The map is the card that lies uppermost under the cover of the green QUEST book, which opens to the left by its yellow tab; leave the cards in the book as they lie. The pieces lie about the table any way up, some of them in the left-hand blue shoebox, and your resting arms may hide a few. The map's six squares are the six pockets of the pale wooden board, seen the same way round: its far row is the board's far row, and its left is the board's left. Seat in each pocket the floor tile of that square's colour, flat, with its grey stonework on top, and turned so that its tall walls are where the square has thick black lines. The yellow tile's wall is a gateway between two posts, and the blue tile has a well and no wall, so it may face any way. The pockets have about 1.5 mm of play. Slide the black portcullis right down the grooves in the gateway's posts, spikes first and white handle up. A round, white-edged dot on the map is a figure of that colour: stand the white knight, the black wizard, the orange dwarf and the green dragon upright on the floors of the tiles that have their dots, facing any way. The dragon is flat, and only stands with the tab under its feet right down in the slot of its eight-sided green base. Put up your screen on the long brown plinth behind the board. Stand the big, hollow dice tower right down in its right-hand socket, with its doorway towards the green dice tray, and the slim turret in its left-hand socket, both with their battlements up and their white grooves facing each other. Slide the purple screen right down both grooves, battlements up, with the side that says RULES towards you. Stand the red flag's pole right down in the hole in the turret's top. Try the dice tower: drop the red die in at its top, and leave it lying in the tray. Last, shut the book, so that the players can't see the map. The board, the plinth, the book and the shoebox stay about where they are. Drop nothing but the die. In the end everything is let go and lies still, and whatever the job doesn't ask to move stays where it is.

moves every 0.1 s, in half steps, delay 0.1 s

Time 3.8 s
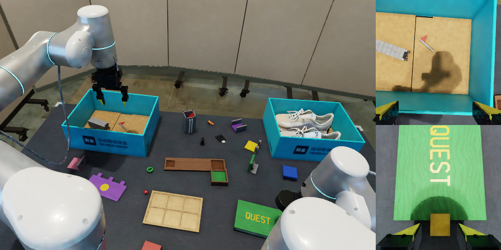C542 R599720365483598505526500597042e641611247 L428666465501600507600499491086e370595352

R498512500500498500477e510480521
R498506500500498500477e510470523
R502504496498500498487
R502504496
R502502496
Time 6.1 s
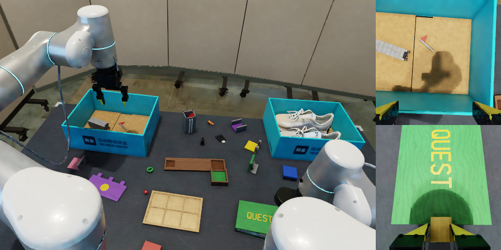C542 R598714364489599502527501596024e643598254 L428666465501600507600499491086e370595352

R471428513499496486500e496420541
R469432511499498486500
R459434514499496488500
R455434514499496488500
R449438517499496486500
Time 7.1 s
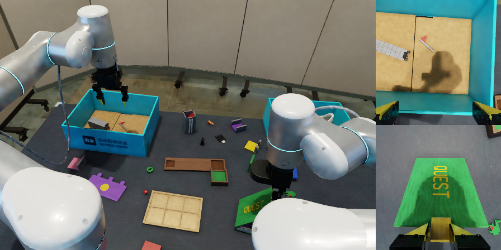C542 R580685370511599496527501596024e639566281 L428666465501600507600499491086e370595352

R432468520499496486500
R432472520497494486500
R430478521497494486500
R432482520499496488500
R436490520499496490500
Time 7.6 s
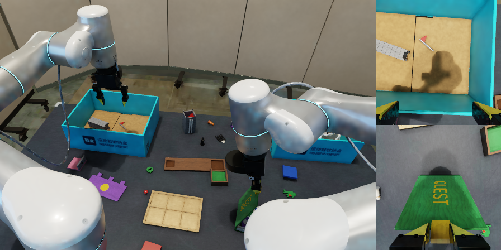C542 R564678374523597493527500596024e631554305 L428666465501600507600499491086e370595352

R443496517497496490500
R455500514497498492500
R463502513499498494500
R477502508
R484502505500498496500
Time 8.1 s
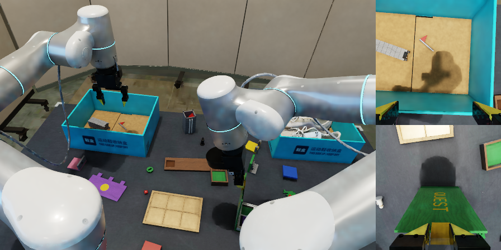C542 R552678377529595492526500597024e622549323 L428666465501600507600499491086e370595352

R494500503
Re503506508
Re506508501
R496500502
hold
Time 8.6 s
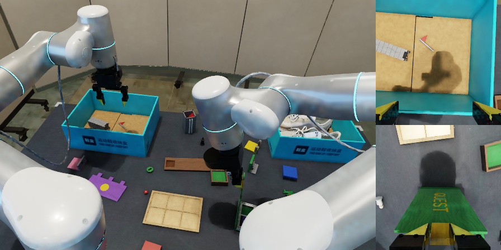C542 R552678377531595492526500597024e620549326 L428666465501600507600499491086e370595352

hold
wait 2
R500500502500500500514 L508500495498502500482
R500500500500500500512 L513498493496506500482
R498492500500500502507 L533496483490514501473
R496482500 L550494477484518501482
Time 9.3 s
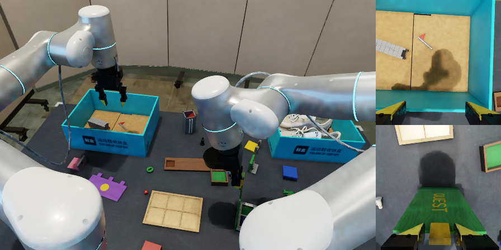C542 R551678378531595492525500597035e620549326 L429666464501600504599499488065e371595353

R496466504 L573492467480524502474
R499454510 L587490462476530500482
R511456533502504504518 L602490452470538499478
R521462552505506508518 L614492449466540497486
R537472577505508512527 L620496447465540493492
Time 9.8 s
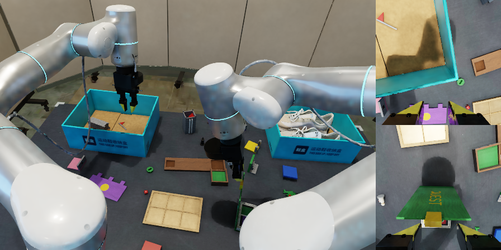C542 R552669382529596492526500597047e622549322 L448665452500598481593493463026e382591365

R547480592505510514518 L622498446465540489500
R559488611507514515515 L617500445463538487500
R564492621507514515507 L618504447462538485500
R563502613505514516500e534552517 L618512447464536483500
R556510601505512514500e532554523 L615520445464534483500
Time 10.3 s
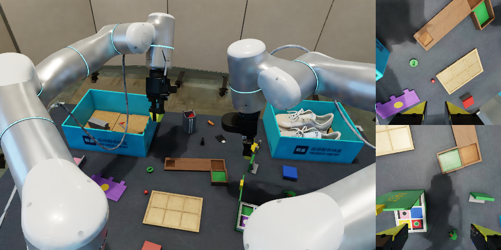C542 R563665406516599496532498595074e629556320 L478664436498586450572466439022e402593382

R546526586503510514500 L604526448466530483500
R541538578503510512500 L594530455468526483500
R538558565501508510500 L571528465475518486500
R533570557501506508500 L556528473481512490500
R528586544501506506500 L535520483487508493500
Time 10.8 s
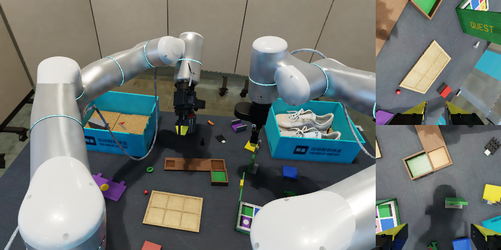C542 R573674426505600499538499592074e635569327 L501669424496571429549440437022e421600393

R525596536501506506500 L521514488492506497500
R523604528498504504500 L512506495
R523608528498504504500 L504502500
R516594521
R515578513
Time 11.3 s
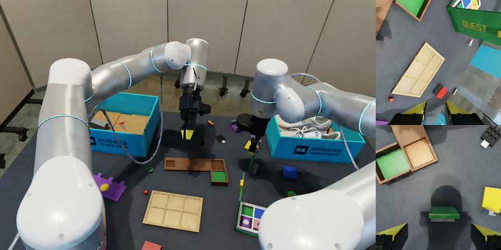C542 R577697435501600501541499591074e637583336 L504671422495567426545436438022e426602395

R509550507
R506534501e507526505
R504516500e506518499
R500506498
hold
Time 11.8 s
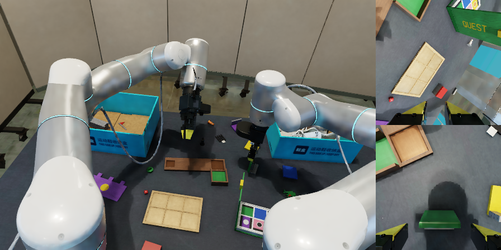C542 R579707437501600500541499591074e638590339 L504671422495567426545436438022e426602395

hold
R500506498
R500512498
R500530500
R500544500
R502546498
R502542496
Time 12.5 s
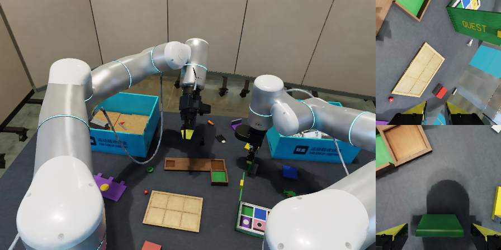C542 R578712437501600500541499591074e638593341 L504671422495567426545436438022e426602395

R502530498
R502522498
R502510500500500502477
R502504500500500502477
R502500500500500500487
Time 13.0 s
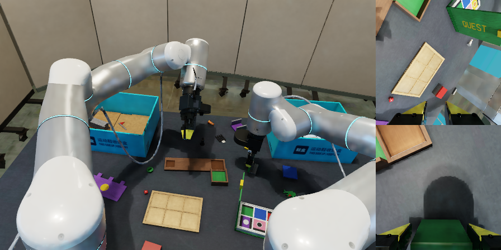C542 R578718437500600500541500591062e638596342 L504671422495567426545436438022e426602395

R502500500500500500493
R502500500500500500493
R502500500500500500493
R502492500
R502484500
R498464498
R494448499500496502490
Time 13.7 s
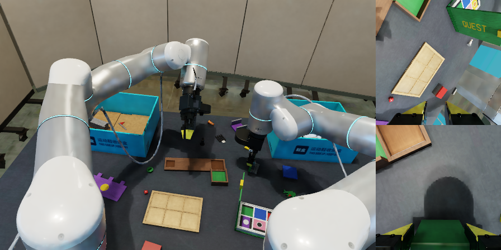C542 R579716437500600500542500591060e638595341 L504671422495567426545436438022e426602395

R484426498504488504490
R477412494506484503490
R469410489509480505490
R465414487509478505490
R462428481511474505490
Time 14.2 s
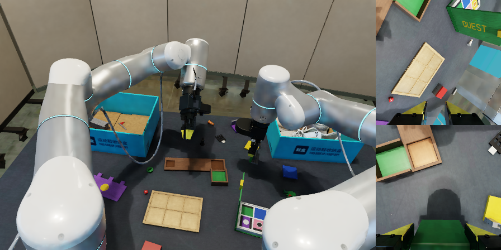C542 R575698435497600503530498595060e640587334 L504671422495567426545436438022e426602395

R456436480515468507490
R447452473517460506490
R441464471519458506490
R428478465521450506490
R422488459525444506490
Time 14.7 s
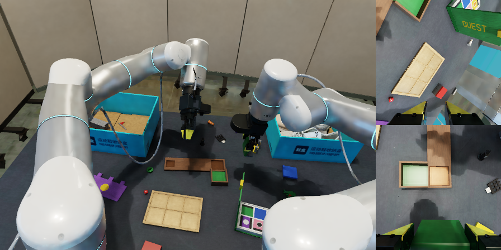C542 R565685431489598516497484599060e644587323 L504671422495567426545436438022e426602395

R415494454528442503490
R415498450530440501490
R413498448532440499490e521558466
R415498450532442497490e517558472
R413496450536444495490
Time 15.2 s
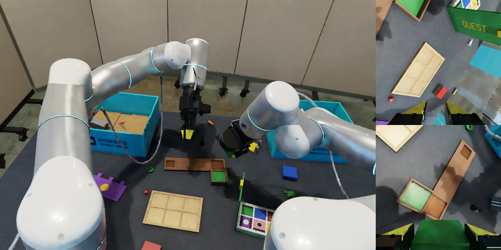C542 R545683422477591534447459575060e649598315 L504671422495567426545436438022e426602395

R415496452538446494490
R415498448537446490490
R419500451537448488490
R417496452539448486490
R419496453541452484490
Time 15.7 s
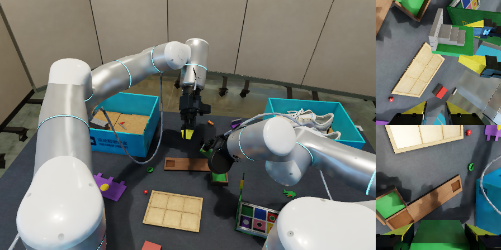C542 R526682413464579550417448522060e651607314 L504671422495567426545436438022e426602395

R426490459537458485490
R432486462533464487490
R447486473527472489490
R456486476521478492490
R470488485516486495490
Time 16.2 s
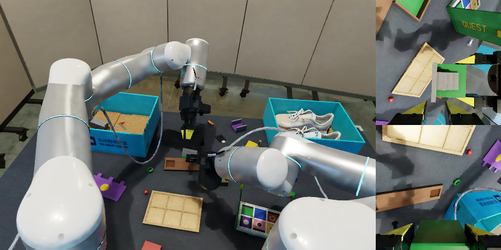C542 R511680405456567560411460480060e650609319 L504671422495567426545436438022e426602395

R479488488510492497490
R487492495504496500490
R492494497e497492508
R496496498
hold
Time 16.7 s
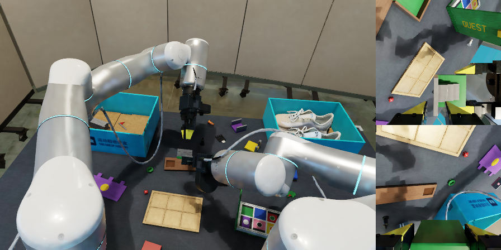C542 R508678403454565561411462473060e649609321 L504671422495567426545436438022e426602395

hold
hold
L501504494
L501508490
L500518478
L497526470498500504500
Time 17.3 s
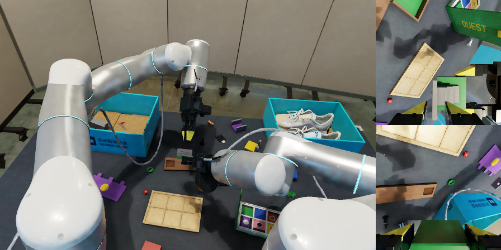C542 R508678403454564561411463473060e649609322 L505672421495567426545435438022e425602395

L493530467
L495528468
L494520476
L493514485
L495506492500500500478
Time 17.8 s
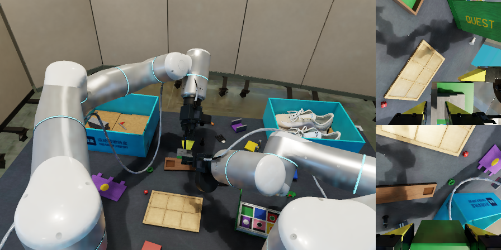C542 R508678403454564561411463473060e649609322 L505678414494566426546436439022e422603394

L498502496500500500478
L498500500502500500491
L500498500502500500494
L500498500500500500494
L500500500500500500494
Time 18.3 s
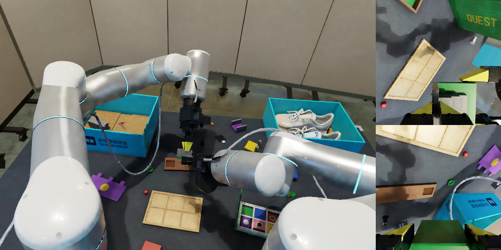C542 R508678403454564561411463473060e649609322 L504679414493567426546436438007e421603393

hold
R500500502500500500514
R500500502500500500510
R504496496500500500506
R507490491
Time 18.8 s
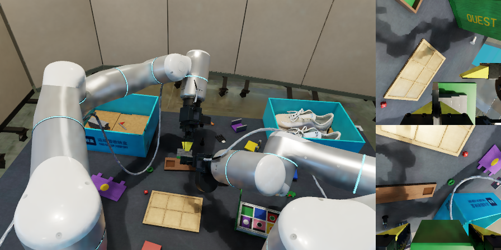C542 R508678403454564561411462473069e649608321 L504679414493567426546436438007e421603393

R518478482
R526470475498502498500
R537470485490506499500
R540470496484508500500
R558474517476514496500
